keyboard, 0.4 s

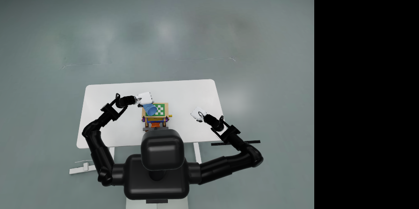R 276 1140 479, -14 98 -10, -59 0 81, 7, tips -44 127 181, -48 160 201, -49 123 148, -68 130 138, -88 137 128. L -75 1089 574, 10 100 -1, 94 -9 34, 64, tips 35 98 189, 37 194 198, 43 125 148, 65 130 140, 85 134 133. Camera 1309, 0 88 47, 100 0 0

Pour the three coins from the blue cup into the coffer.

R> x2 L> d2 f4 s2 e1 x45
